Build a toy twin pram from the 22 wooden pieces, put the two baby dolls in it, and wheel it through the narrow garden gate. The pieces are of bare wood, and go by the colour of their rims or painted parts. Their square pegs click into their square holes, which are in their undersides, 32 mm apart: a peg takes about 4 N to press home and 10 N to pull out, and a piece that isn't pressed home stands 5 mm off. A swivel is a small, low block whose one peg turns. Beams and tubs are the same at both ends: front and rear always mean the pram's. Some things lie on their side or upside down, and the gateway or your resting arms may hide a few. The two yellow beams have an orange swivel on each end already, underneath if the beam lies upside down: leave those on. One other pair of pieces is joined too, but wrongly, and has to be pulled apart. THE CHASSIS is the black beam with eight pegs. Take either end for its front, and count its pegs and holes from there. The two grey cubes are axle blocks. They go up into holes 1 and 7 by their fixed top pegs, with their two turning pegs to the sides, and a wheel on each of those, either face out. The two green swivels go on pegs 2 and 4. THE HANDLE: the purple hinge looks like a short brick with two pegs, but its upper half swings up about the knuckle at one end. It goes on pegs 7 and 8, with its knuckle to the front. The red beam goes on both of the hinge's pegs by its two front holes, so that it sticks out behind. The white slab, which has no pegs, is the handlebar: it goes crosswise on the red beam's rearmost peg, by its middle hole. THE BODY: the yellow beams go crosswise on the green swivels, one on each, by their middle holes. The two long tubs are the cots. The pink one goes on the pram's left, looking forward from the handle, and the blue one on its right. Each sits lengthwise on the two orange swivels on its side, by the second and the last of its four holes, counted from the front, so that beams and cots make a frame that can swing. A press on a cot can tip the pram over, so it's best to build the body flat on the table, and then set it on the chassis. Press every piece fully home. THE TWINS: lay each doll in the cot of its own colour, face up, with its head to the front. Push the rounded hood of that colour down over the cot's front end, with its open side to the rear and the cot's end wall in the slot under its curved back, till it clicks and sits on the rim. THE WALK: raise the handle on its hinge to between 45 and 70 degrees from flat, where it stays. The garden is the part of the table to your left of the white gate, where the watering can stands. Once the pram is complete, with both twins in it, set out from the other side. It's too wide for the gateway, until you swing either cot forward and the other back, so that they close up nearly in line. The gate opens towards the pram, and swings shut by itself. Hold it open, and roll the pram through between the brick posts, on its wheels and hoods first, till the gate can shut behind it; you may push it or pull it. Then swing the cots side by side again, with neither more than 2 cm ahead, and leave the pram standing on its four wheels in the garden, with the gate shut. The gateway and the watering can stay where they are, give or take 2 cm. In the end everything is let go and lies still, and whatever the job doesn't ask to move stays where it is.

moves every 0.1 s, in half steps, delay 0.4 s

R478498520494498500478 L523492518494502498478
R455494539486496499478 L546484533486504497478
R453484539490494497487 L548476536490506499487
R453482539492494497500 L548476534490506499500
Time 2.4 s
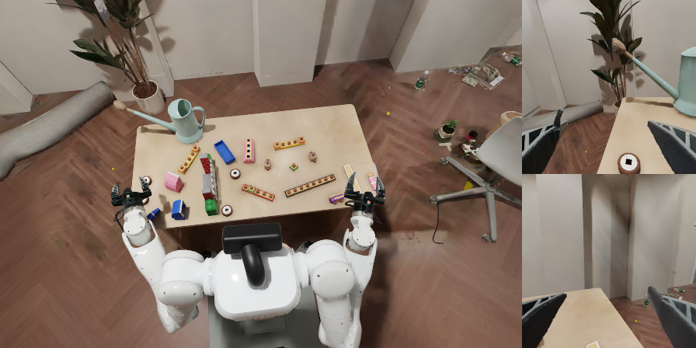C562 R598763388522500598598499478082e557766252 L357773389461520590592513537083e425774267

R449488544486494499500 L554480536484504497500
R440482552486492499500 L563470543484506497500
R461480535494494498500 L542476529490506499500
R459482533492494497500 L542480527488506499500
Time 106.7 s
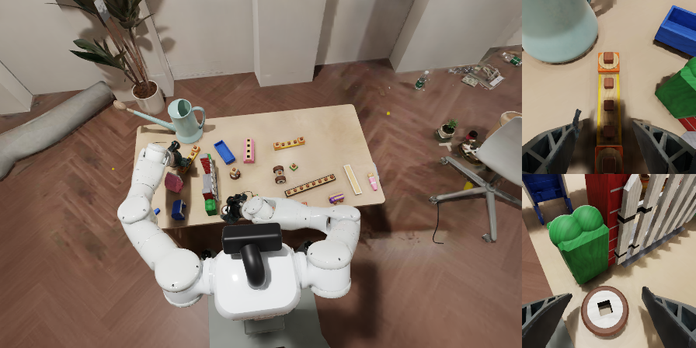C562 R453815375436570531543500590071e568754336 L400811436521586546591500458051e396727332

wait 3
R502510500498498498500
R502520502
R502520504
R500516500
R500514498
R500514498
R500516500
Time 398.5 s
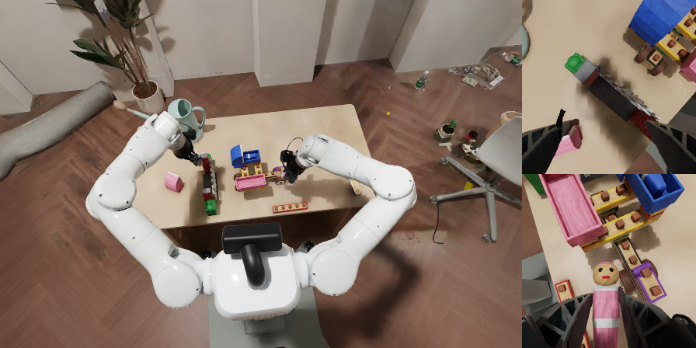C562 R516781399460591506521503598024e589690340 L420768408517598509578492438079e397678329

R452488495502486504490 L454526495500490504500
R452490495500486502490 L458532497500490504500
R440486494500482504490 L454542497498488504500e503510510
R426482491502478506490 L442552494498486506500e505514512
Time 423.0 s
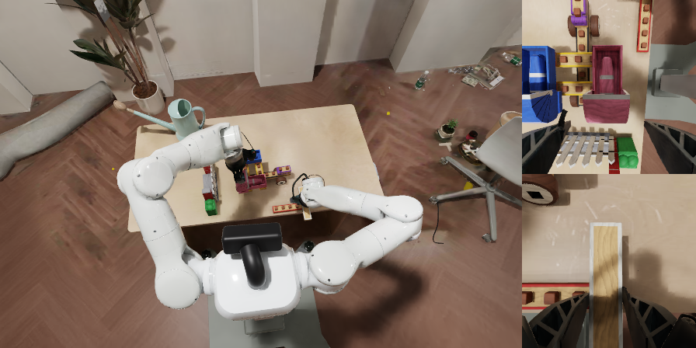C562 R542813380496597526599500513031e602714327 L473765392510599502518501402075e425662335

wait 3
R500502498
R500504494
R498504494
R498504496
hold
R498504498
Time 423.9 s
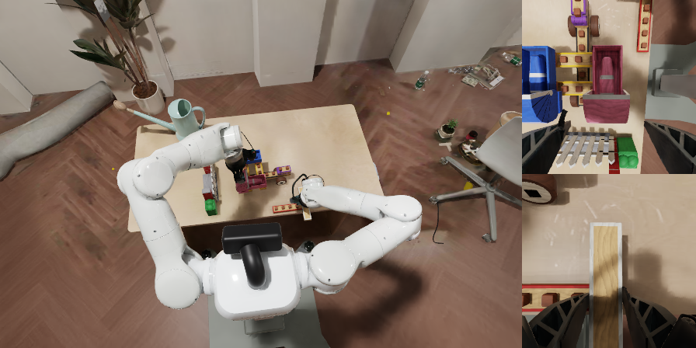C562 R542814380497597526599500513031e602715327 L473765392510599502518501402075e425662335

hold
R500504500
hold
R500504500
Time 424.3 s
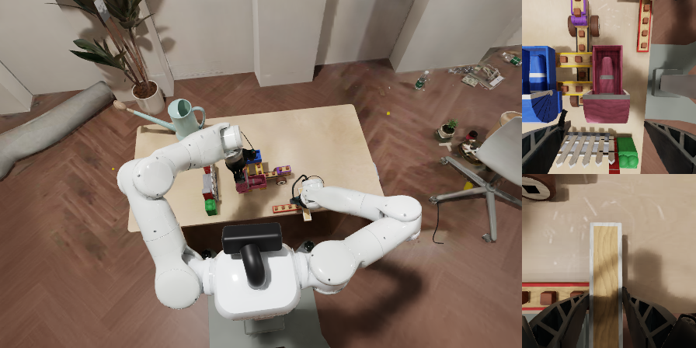C562 R542814380497597526599500513031e602715327 L473765392510599502518501402075e425662335

R500504500
R500506500
R500506498
R500504500
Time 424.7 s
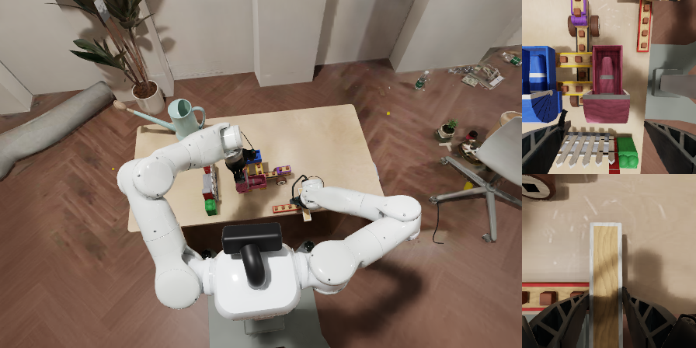C562 R542815380497597526599500513031e602715327 L473765392510599502518501402075e425662335

hold
hold
hold
hold
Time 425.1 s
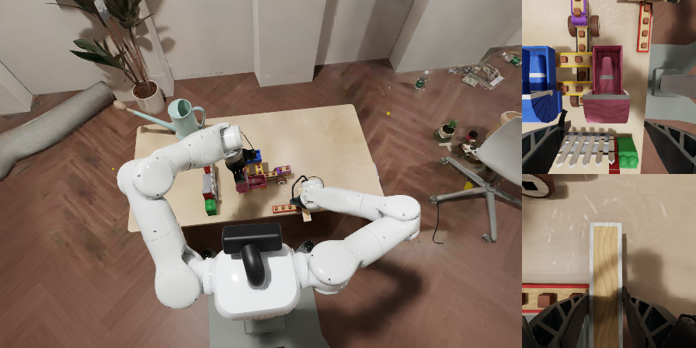C562 R542816380497597526599500513031e601715328 L473765392510599502518501402075e425662335

R500504498
R500506496
R500506496
R500506498
R500508498
R500508498
R500508494
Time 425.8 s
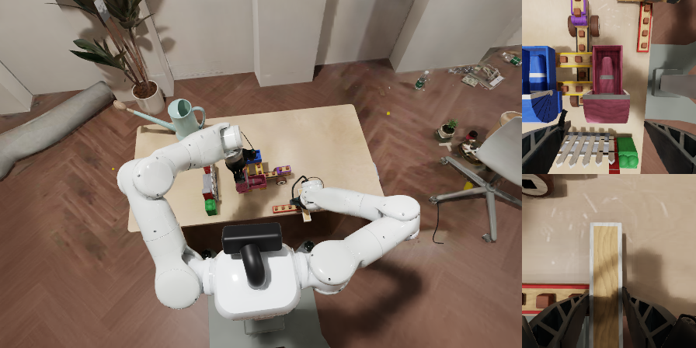C562 R542816380497596526599500513031e601716328 L473765392510599502518501402075e425662335

R503508492
R503510492
R500500500
hold
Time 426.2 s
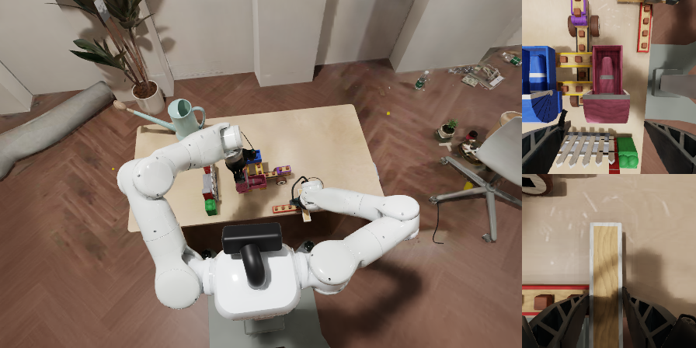C562 R542817380497596526599500513031e601716328 L473765392510599502518501402075e425662335

hold
hold
hold
R500502498502500500514
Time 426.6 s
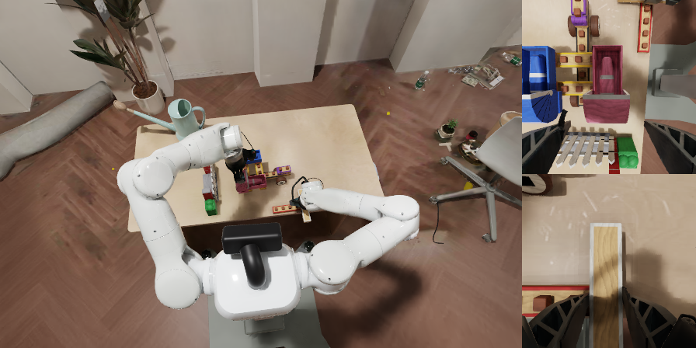C562 R542817380496596526599500513031e601716328 L473765392510599502518501402075e425662335

R500502498502500500508
R500500498500500500506
hold
hold
hold
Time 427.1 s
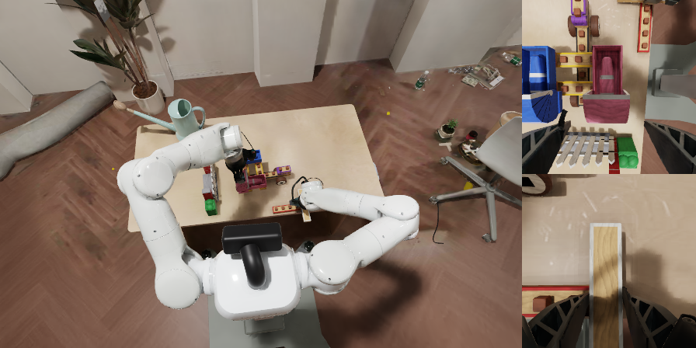C562 R542818379497596527599500513039e601716328 L473765392510599502518501402075e425662335

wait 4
R500474500 L496498530501500490500
R500448500 L492498560503500480500
R498450502 L486498559503498484500
R480464501 L488498557503498484500
R460472495 L491496566504500478500
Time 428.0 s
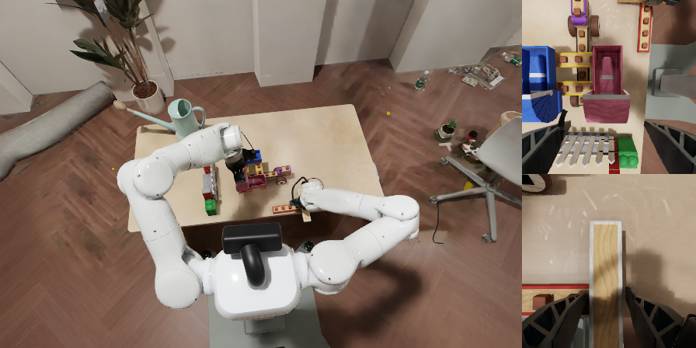C562 R542816379497596526599500513039e601715327 L474765394512599502517500401075e424664336

R444472496 L485498575504498476500e474554524
R460482497 L486500551501498486500e483540519
R454492495 L492500550501498484500
R440498492 L494500562504500478500
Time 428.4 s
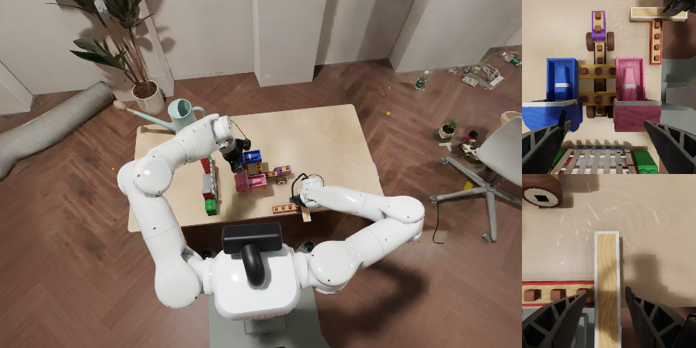C562 R539808379497596526599499512039e602713327 L472764407526596505517501401075e421669339

R425500489e461528543 L487504575504498476500
R429506489498496502526e459532541 L490520549503498482500
R437512487496498502526 L496532524503498488500
R451512490498500500516 L500534504501500490500
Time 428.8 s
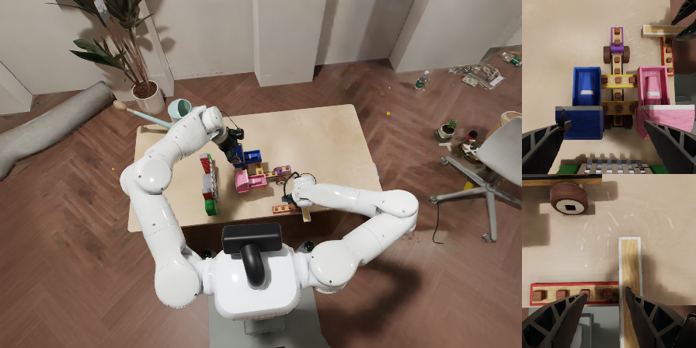C562 R530805378497596527599499512039e597714333 L470764418539592506517500401075e419678343

R458510493 L498526506501500492500
R474508494 L498516504
R488514497 L498506502e490514499
R496520500 Le490510499
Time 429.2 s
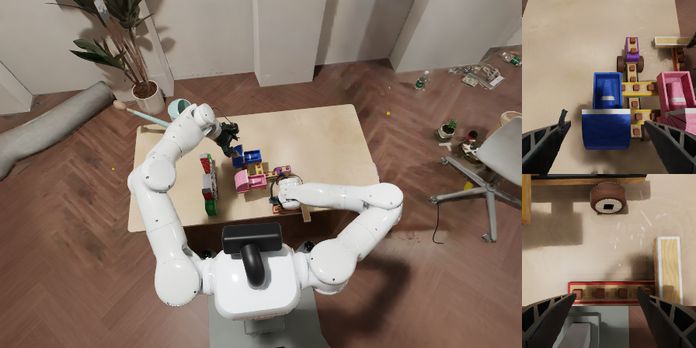C562 R518806377497596527599500513064e591718340 L469769425548588508517500401075e419686346

R498522498
R498520498
R498518498
R498518498
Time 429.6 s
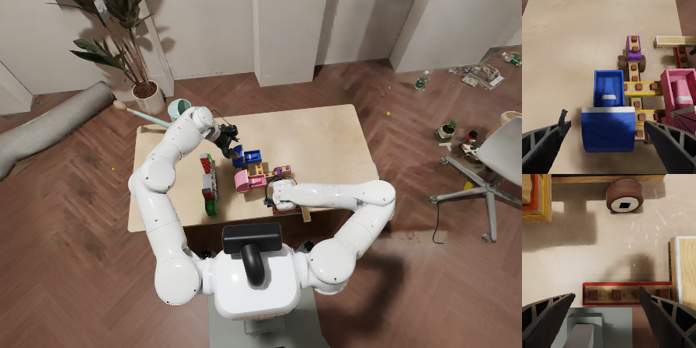C562 R514808376496596527599500513064e587720343 L469771425549587508517500401075e418688347

R500518498
R500514498
R500508498
hold
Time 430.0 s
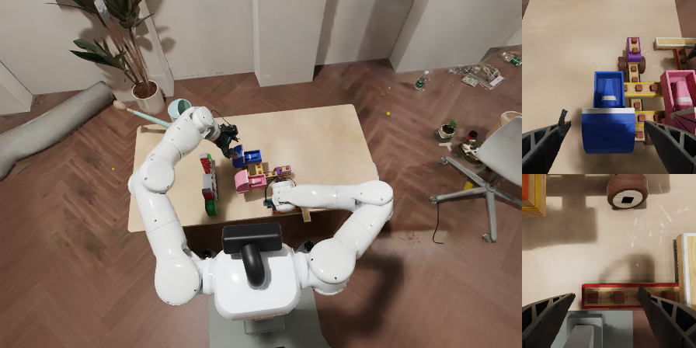C562 R514811376496596527599500513064e587721343 L469771425549587508517500401075e417689347

hold
hold
hold
hold
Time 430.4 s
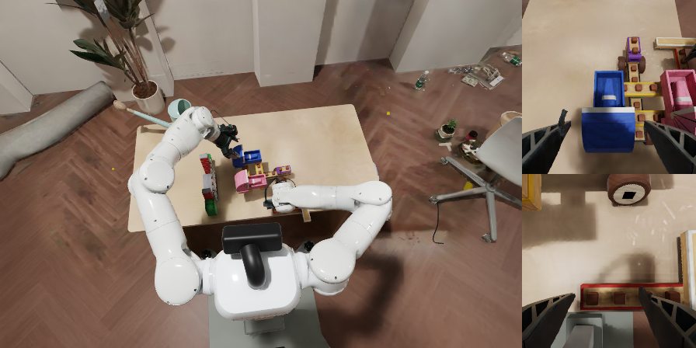C562 R514813376496596526599500513064e586722343 L469771425549587508517500401075e417689347

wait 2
R500510500
R500518500
R502520498
R500518498
R500514498
R500514498
R500514500
R500514500
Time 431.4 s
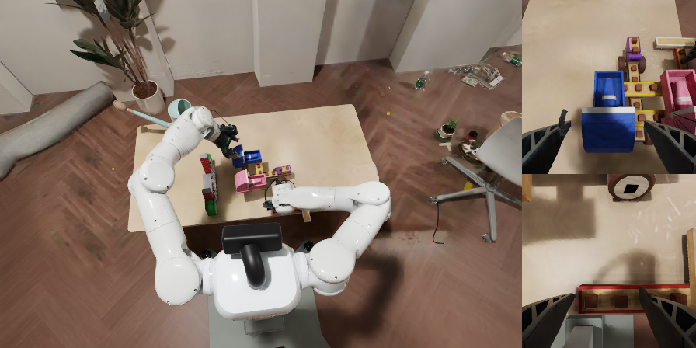C562 R514816376496596526599500513064e586723343 L469771425549587508517500401075e417689347

R500508500498500500460
R500502500498500500460
R500500500500500500460
R500500500500500500460
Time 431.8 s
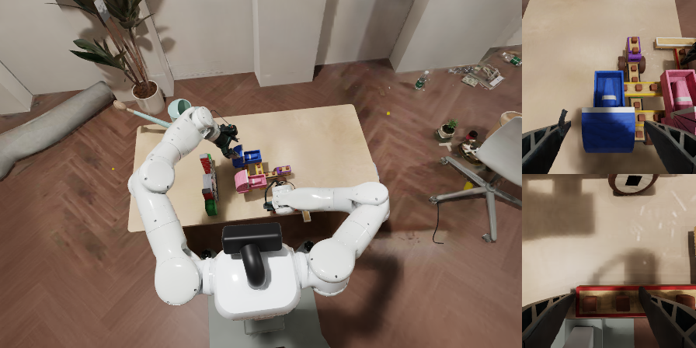C562 R514819376496596526599500513064e585724343 L469771425549587508517500401075e417689347

R500500500500500500460
R500500500500500500460
R500500500
R500500500
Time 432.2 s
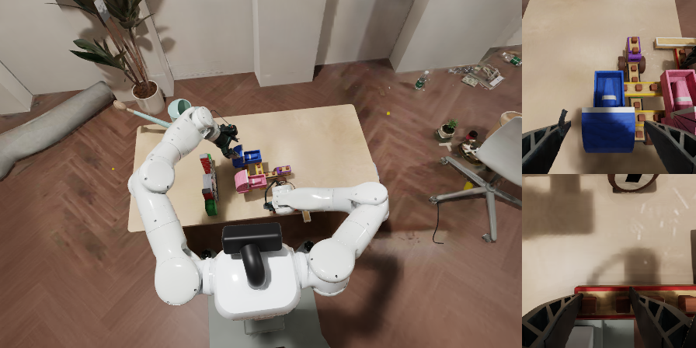C562 R514819376497597526599500513045e585725344 L469771425549587508517500401075e417689347

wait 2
R500468502
R500438504
R503422542502498502490
R507426571
R513430593504500500490
R513434595
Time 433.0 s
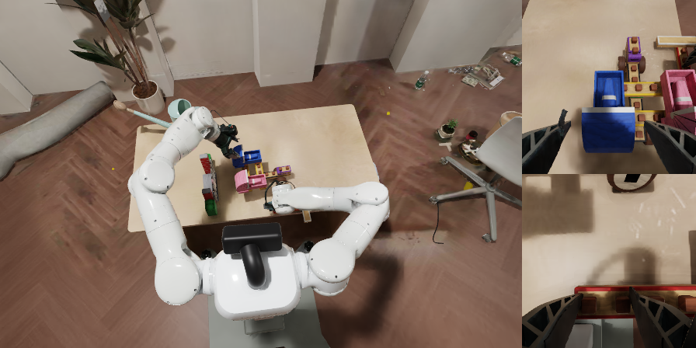C562 R514814376497597525599500513045e585722344 L469771425549587508517500401075e417689347

R511436597502498500490e489486511
R511436597e485490513
R511438593
R511438591502500500490
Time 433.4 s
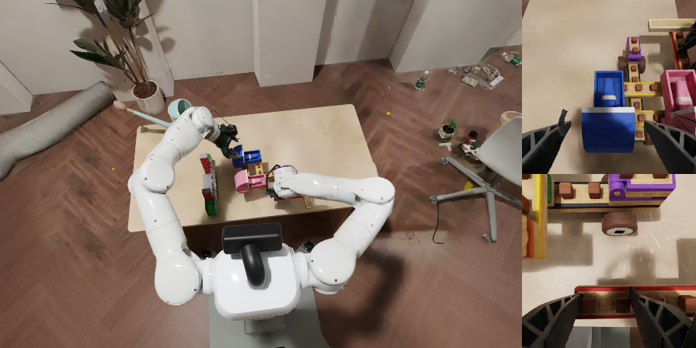C562 R516801390496597524599500515045e586717345 L469771425549587508517500401075e417689347

R508456581
R505478563
R503494544
R502494532
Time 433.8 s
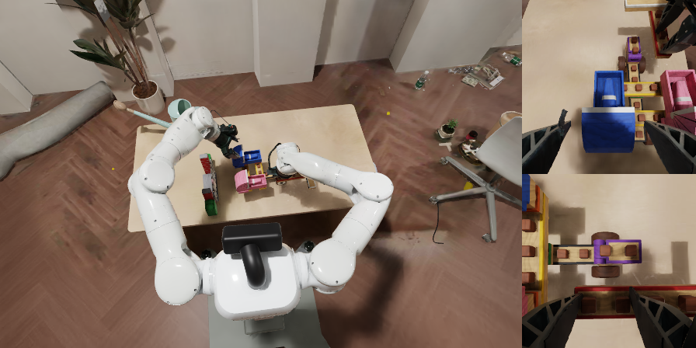C562 R519790408496597524599500517045e582714348 L469771425549587508517500401075e417689347

R501504516
R502512506
R500518502
R500516502500498500490
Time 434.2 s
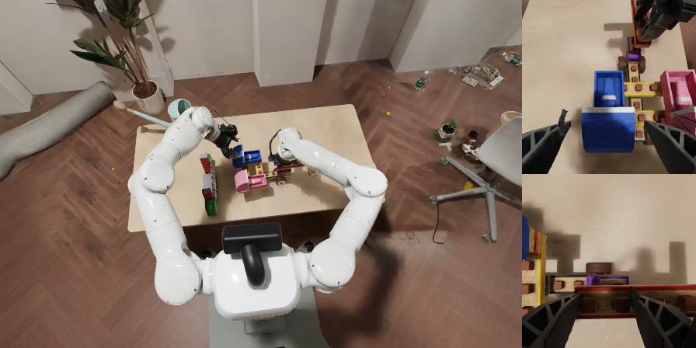C562 R519787417495597524599500517045e579712350 L469771425549587508517500401075e417689347

R500516500
R502516500
R502516500
R502510500
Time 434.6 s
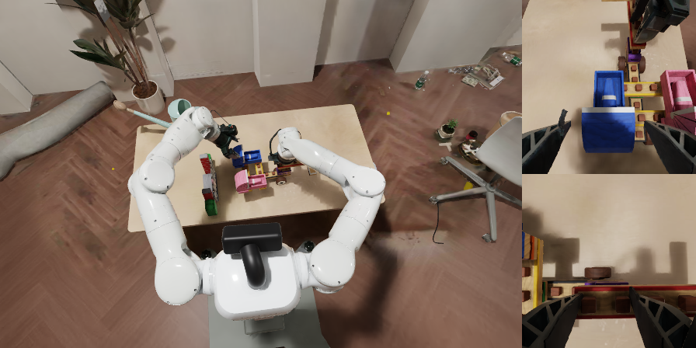C562 R519790418495597525598501518045e578713351 L469771425549587508517500401075e417689347

R502504500
hold
hold
R502500498502502500490
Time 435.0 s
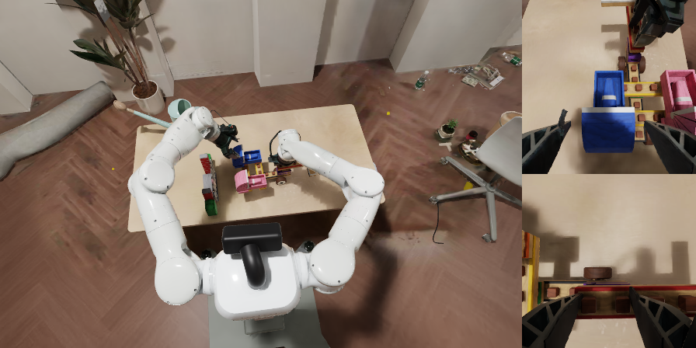C562 R519792418495597525598501518045e577714351 L469771425549587508517500401075e417689347

R502500494
R502500494
R502502498
hold
R500504498
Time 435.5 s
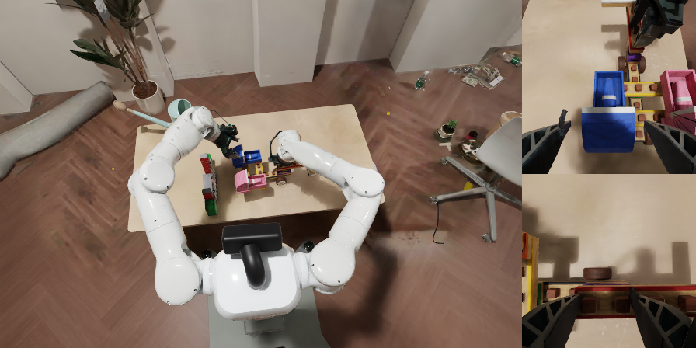C562 R519792418495597526599501517045e578715351 L469771425549587508517500401075e417689347

R500504500
R500506500
R500504500e498490504
R500504500e496488504
hold
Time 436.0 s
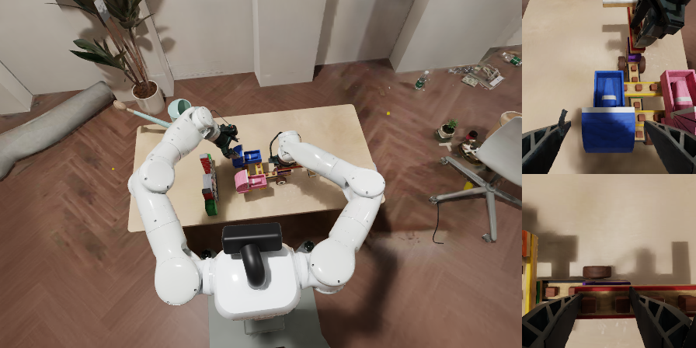C562 R519793418495597526599501517045e578715350 L469771425549587508517500401075e417689347

R500500502
R500502500
R500504500
R500504500
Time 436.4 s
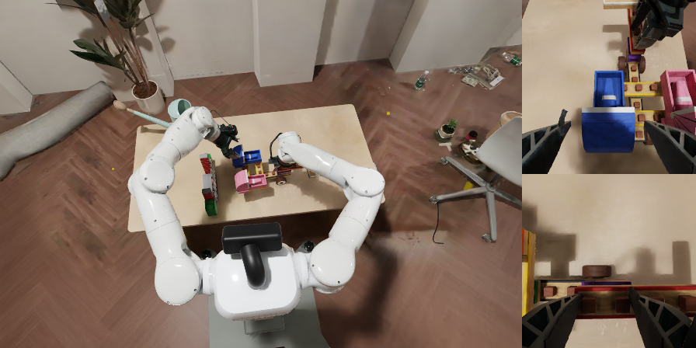C562 R520794417495597525598500517045e578714351 L469771425549587508517500401075e417689347

R500506500
R500508500
R500508498
R500506498
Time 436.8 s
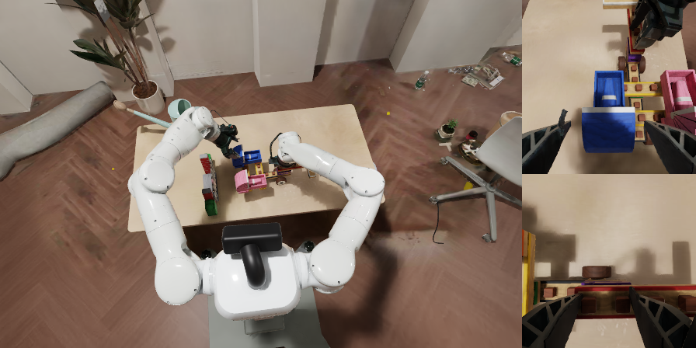C562 R520794418495596526598501517045e578714351 L469771425549587508517500401075e417689347

hold
hold
hold
hold
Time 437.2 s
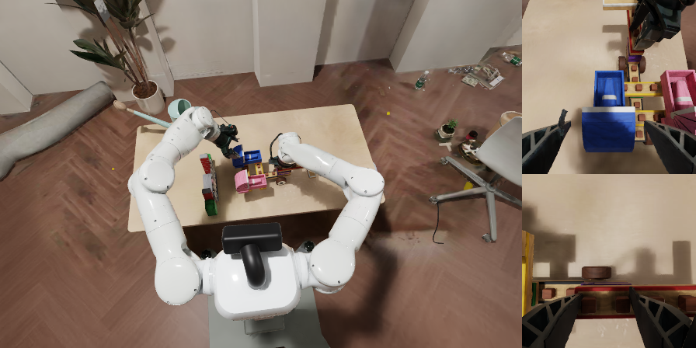C562 R520795418495596526599501517045e578714351 L469771425549587508517500401075e417689347

R498502498
R498504498
R498506496
R500508496
R500508496
R500510496
R500510496
R500512496
